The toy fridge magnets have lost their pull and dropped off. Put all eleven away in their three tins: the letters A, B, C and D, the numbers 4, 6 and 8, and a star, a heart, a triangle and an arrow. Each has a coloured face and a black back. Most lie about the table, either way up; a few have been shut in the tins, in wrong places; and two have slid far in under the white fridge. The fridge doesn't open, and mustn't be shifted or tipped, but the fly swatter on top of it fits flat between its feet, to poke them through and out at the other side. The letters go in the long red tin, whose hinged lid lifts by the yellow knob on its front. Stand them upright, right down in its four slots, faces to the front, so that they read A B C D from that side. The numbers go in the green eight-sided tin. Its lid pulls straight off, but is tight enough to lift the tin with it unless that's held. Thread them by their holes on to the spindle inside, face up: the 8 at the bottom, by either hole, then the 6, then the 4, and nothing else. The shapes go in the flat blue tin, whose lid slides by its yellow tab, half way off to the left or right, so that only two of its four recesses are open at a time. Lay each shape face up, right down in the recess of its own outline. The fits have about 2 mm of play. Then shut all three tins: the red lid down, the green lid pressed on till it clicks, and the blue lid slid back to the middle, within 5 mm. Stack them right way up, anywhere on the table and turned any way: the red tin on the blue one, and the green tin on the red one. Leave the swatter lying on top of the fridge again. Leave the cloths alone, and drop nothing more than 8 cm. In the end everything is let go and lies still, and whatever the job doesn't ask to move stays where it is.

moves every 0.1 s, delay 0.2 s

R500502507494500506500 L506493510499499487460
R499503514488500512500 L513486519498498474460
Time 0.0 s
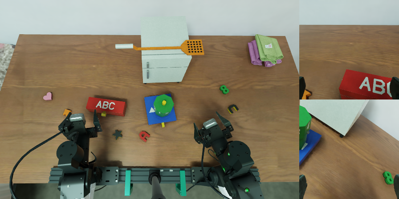C570 R558660291479536591583457536091 L438656296486522597599507513091

R503508525479503519500 L523478532494496459476
R503504531476505526500 L528463541494494450494
R504502536475509530500 L531457547493490445500
R504502537475511531500 L532457549491488444500
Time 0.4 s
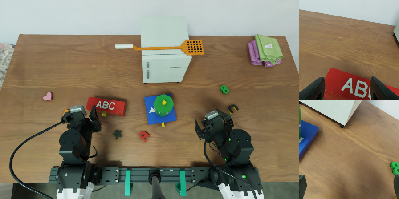C570 R563666298482552583590475536091 L445654304495536593597478513046

R505500539475515532500 L535457550489486444500
R506499541475518531500 L537458550487485445500
R507500541474520531500 L539458550486483446500
R508500542474522531500 L540458549485482447500
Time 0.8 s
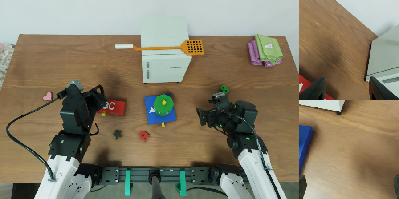C570 R566672309475572564597513522091 L455645320505552586571438534046

R509501543474525531500 L541456550483479449500
R509501543473527531500 L541455550482478451500
R509502543472528530500 L539463549484479458500
R509502545472530530500 L535470545485481465500
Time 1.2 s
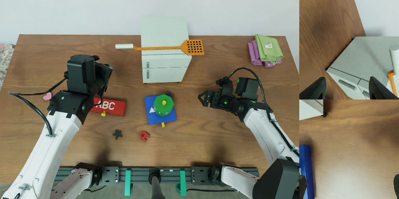C570 R570677322465584542588545484091 L467634338517567572521426564046

R509503546471531529500 L526485534491489478500
R509503545470532529500 L518495525498495489500
R510504545470533528500 L511498513500499495500
R510504546469534528500 L509493509502500497500
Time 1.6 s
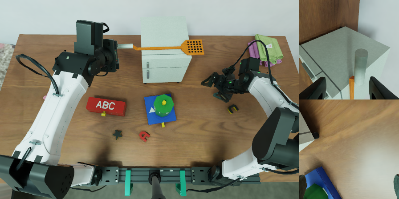C570 R573681333453585525566553447091 L473632347522571567498432573046

R510505546468535528500 L508490507503501497500
R510506546468535527500 L507490507503501498500
R509509541471531524500 L507490506503501498500
R508511537475528522500 L507490506503501498500
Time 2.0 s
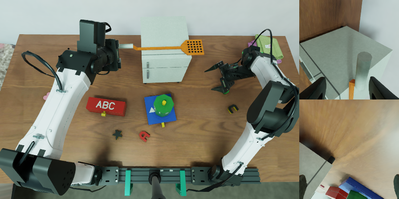C570 R577684346439578514530539413091 L474632348522571566497432574046

R505514524485518514500 L506492505
R502515513494509508500 L504496503
R500507506498504504500 L502499502
R501502506500503503500
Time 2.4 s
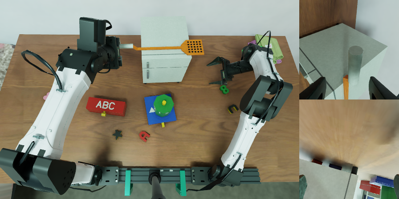C570 R579690354430571512506522403091 L475630349524569568497431572046

R501500505500502502500
R501500505500502502500
R501501505
R501502505
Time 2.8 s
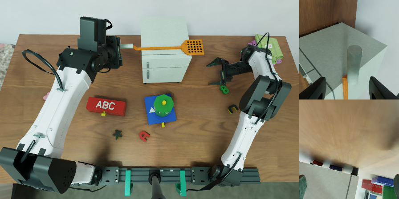C570 R579690354430570512506522403091 L476630349524569568497431572046

R501501503
hold
hold
hold
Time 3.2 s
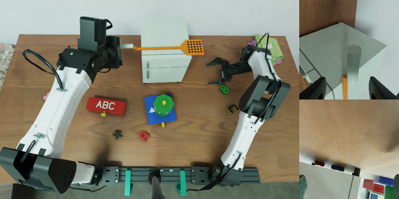C570 R579691355429569513504522403091 L476630349524569568497431572046

hold
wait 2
L504501504
L508501508
L510503510
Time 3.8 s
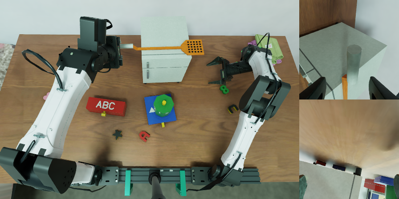C570 R579690355429569513504522403091 L477630350524569568497430572046

L509504510
L505507509
L501509509499499501500
L500513511
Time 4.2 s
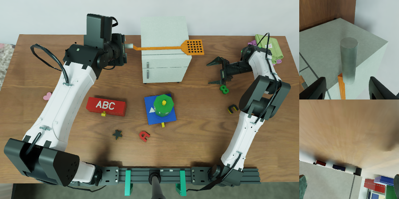C570 R579691355429569513504522403091 L480631353526569568497431572046

L501514514
L500514513
L500512510
L499507506
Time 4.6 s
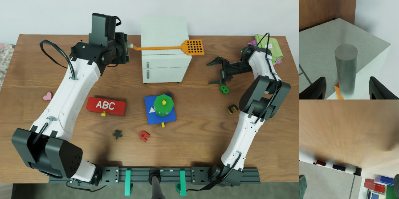C570 R579691355429569513504522403091 L482636357526570567498431573046

L498503503
L497501501
L497500501
L497500501
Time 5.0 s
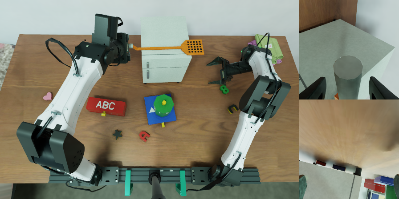C570 R579691355429569513504522403091 L482637358526570567498431573046

L497501501
L497500501
L498501500
L498501500
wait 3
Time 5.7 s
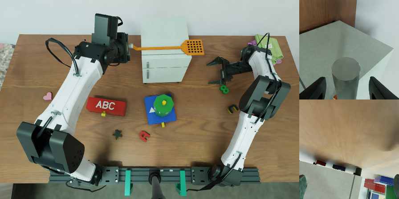C570 R579691355429569513504522403091 L481637358525570567497431573046

hold
L500501500501500500460
L500501500501500500460
L500502498500500500483
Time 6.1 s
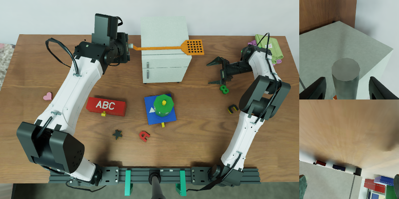C570 R579691355429569513504522403091 L481636359525569568497431572023

L500503497499500500490
L500503497499500500490
L500503497499500500490
L500503497
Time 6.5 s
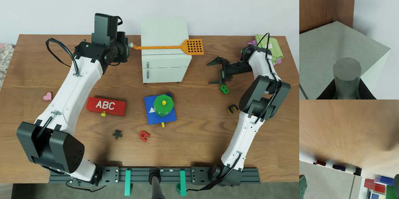C570 R579691355429569513504522403091 L481636359524569568497430571017

L500502498
L500501498
hold
L500494498
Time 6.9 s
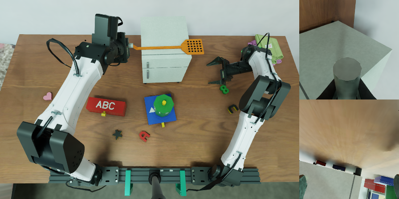C570 R579691355429569513504522403091 L481637359524569568496431572017

L500488498
L500477499
L500465501
L491460502504501500490
L481458503506501499490
L462465496504501499490
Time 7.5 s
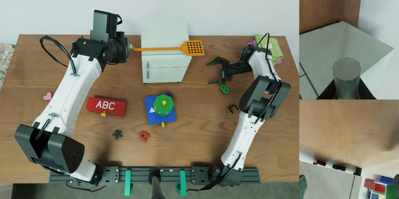C570 R579691355429569513504522403091 L481632356524572565497433575017

L446463491505501499490
L439459486507501498490
L440458482509503498490
L443467479507504498490
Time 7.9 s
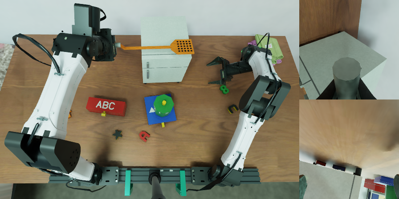C570 R579691355429569513504522403091 L464628354519574564496436576017

L443479478505504498490
L444489478503504498490
L444493478503504499490
L445492477504505499490
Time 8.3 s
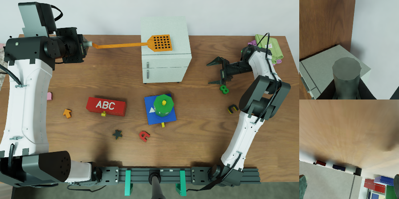C570 R579691355429569513504522403091 L441622347518572567493433574017

L445490477505505499490
L445488478506505500490
L445487480506505500490
L447488486507505501490
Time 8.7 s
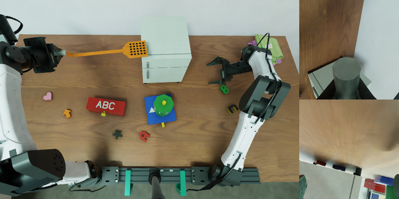C570 R579691355429569513504522403091 L419624338516574565490435576017

L447491492508504501490
L458503500507505501490
L467510508506505501490
L482521521506504500490
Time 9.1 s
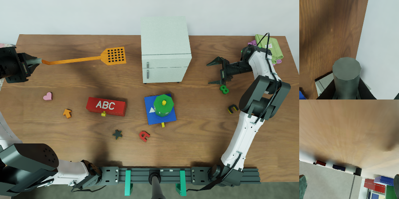C570 R579691355429569513504522403091 L401626332515573566489435575017

L492532529505503499490
L503547532502502496490
L510557536499502495490
L514560537498500494490
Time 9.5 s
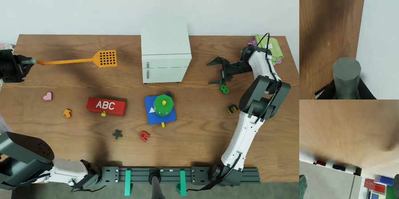C570 R579691355429569513504522403091 L396637341514569571496429570017

L511560536498499494490
L510559535498497495490
L509560536497497495490
L510561535497497495490
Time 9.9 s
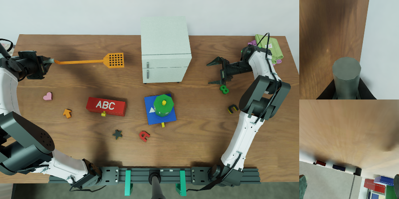C570 R579691355429569513504522403091 L400654353516569571497429570017

L509562536497497495490
L508561534497497495490
L508560534497497496490
L506550528498497497490
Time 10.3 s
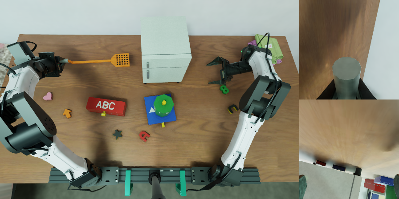C570 R579691355429569513504522403091 L404674365516570570496430571017

L503538523500497498490
L499520518503498498490
L498512514503498498490
L498506510502498498490
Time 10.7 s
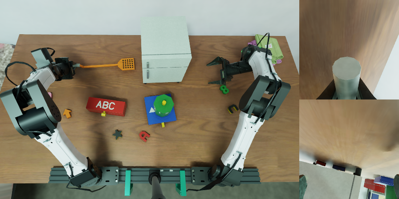C570 R579691355429569513504522403091 L407691370516572568494432573017

L499504508
L498502507
L498502506
L498502506
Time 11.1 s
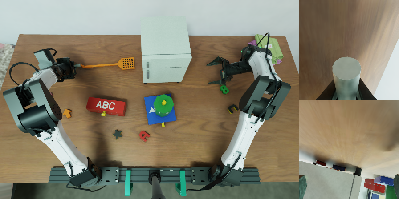C570 R579691355429569513504522403091 L407692371516571568494432573017

L498502506
L498500506
L498496506
L498494505
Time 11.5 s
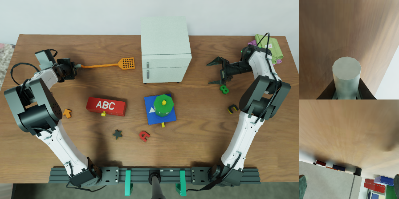C570 R579691355429569513504522403091 L407694371516572568492432573017

L499495503
L500497501
hold
hold
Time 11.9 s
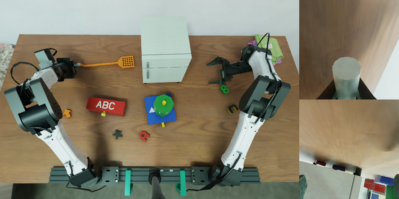C570 R579691355429569513504522403091 L407693372516571569492431572017

L503500502
L505501503
L507502504500501501490
L510504504
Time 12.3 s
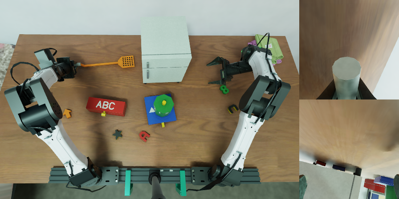C570 R579691355429569513504522403091 L407692373516570569492431572017

L511504504
L510505504
L508505504
L508506503
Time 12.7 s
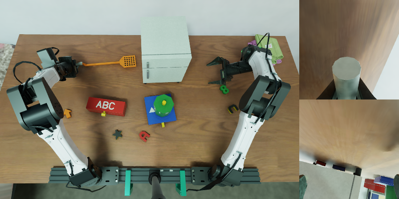C570 R579691355429569513504522403091 L410693374518570570493430571017

L507506503499499502490
L507506503
L507506502498499502490
L508507501498499502490
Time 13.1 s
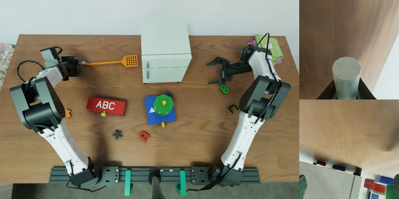C570 R579691355429569513504522403091 L413693376518569570494430571017

L508506501498500502490
L508505501
L508505500
L508505501
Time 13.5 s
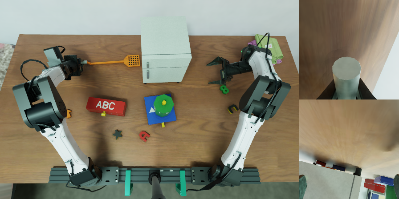C570 R579691355429569513504522403091 L416693377518569570495430571017

L509505501
L509505501
L509505500
L508506499
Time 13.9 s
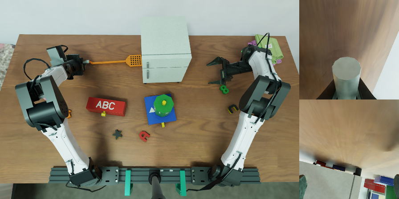C570 R579691355429569513504522403091 L419693378519569570495430571017

L508506499498499502490
L508507498497499502490
L508507498497499502490
L508506499
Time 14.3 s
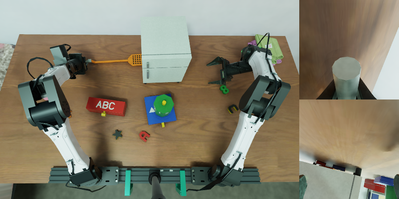C570 R579691355429569513504522403091 L421693379519569570496429571017

L507506499
L507506499498499501490
L508506499
L508506499
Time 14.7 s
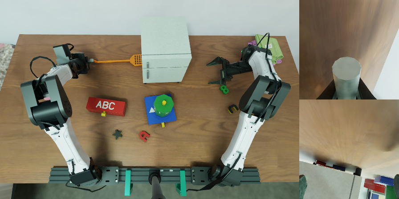C570 R579691355429569513504522403091 L424693379519569570496430571017

L509506499
L509507498
L508507498498499502490
L508507498497500502490
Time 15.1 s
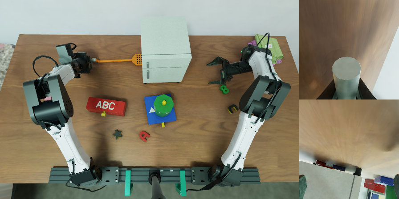C570 R579691355429569513504522403091 L427693380520569570496429571017

L508508497497499502490
L508507498497499502490
L509507498497499502490
L508507498
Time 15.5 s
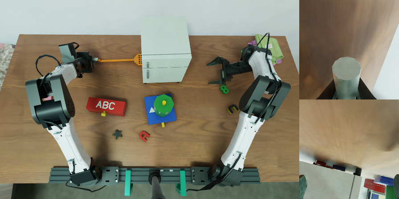C570 R579691355429569513504522403091 L429693381520569570497429571017

L508507498
L508506499
L508506499498499501490
L507506499
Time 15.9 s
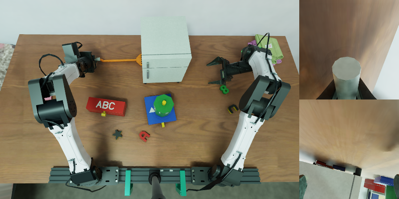C570 R579691355429569513504522403091 L433693381520569569498430571017

L506506499
L507506499
L508505500
L509506499
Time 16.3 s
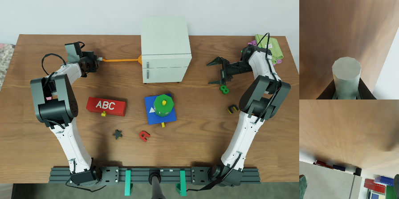C570 R579691355429569513504522403091 L435693382521569569498430571017

L508506499498499502490
L508506499
L507506499
L507506500498499502490
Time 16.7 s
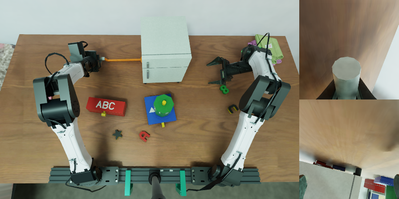C570 R579691355429569513504522403091 L439693382522569569498430571017

L507505500
L507505501
L508503501
L508503501499499503490
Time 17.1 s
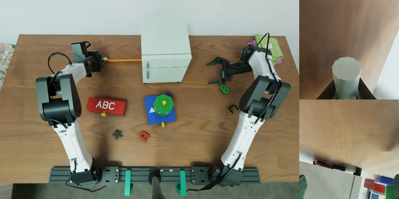C570 R579691355429569513504522403091 L441694382523570568499430572017

L508503501
L507503501
L506503501500499502490
L506503501
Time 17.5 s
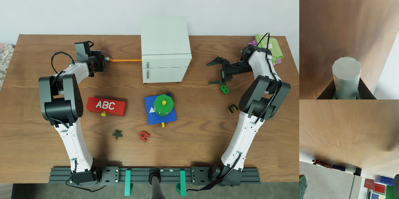C570 R579691355429569513504522403091 L445694383523570568500431572017

L506503501
L507504500
L508504500
L508504500
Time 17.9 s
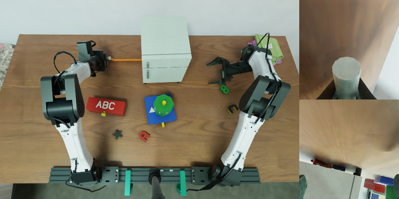C570 R579691355429569513504522403091 L447694383523570568500430572017

L508503500
L508504500499499502490
L507504499499498502490
L507504500499498502490
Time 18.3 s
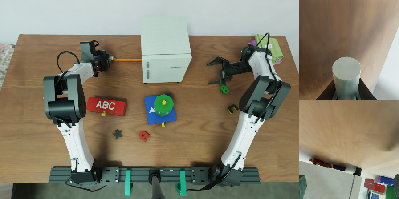C570 R579691355429569513504522403091 L450694383523570568500430572017

L507504500499498502490
L507504499499498503490
L507503500499498503490
L507503500499498502490
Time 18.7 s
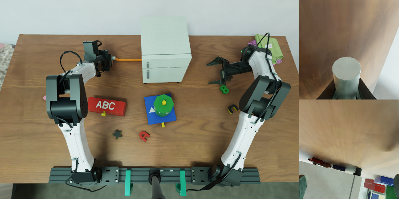C570 R579691355429569513504522403091 L453694384524570568500430572017

L507503500
L505503500
L505503500499498503490
L506503501499498503490
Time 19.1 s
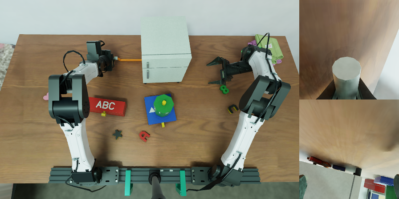C570 R579691355429569513504522403091 L456694383524570567500431572017

L508502501500499503490
L508503500
L507503499
L507503499499498502490
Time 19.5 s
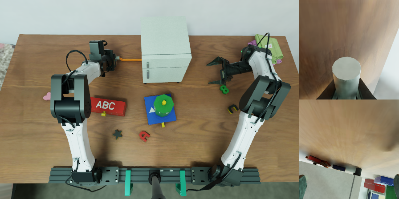C570 R579691355429569513504522403091 L459694384524570568501430572017

L507504499499498502490
L507503500499498502490
L507503500499498502490
L507503500499497502490
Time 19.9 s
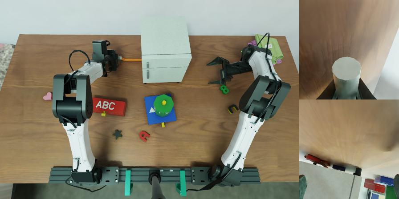C570 R579691355429569513504522403091 L462694384524570567501430572017

L507503500499497502490
L507503500499498503490
L507503501500498503490
L506503500500498503490
